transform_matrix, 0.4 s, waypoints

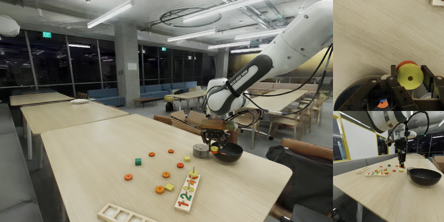R 535 -114 103, -1 -3 -100, 90 43 -2, 37. Camera 180 566 482, 69 -68 -24, -70 -71 -1
matrix: -0.432 0.902 -0.014 0.535 0.902 0.432 -0.028 -0.114 -0.019 -0.025 -1.000 0.103; gripper: 0.037

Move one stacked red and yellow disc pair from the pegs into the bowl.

matrix: -0.449 0.894 0.000 0.543 0.894 0.449 0.003 -0.251 0.003 0.001 -1.000 0.097; gripper: 0.001
